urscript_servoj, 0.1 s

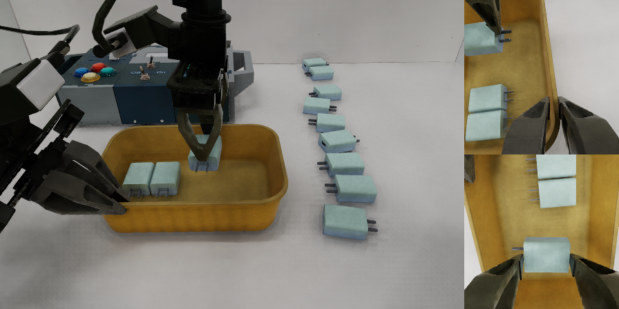R joints 57 20 18 1 48 -33, 224 31 92, -1 7 -100, 100 -5 -1, 47. L joints -9 20 74 73 -50 16, 144 126 58, 3 -73 -69, -99 9 -13, 7. Camera -101 -9 310, 80 2 -60, 1 -100 -2
servoj([0.9886, 0.3531, 0.3089, 0.0243, 0.8386, -0.5688]) # right
rq_move(79) # right
servoj([-0.1571, 0.3479, 1.2919, 1.2706, -0.8805, 0.2709]) # left
rq_move(230) # left

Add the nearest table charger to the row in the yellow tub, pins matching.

servoj([0.9861, 0.3787, 0.2744, 0.0369, 0.8173, -0.5882]) # right
rq_move(118) # right
rq_move(255) # left
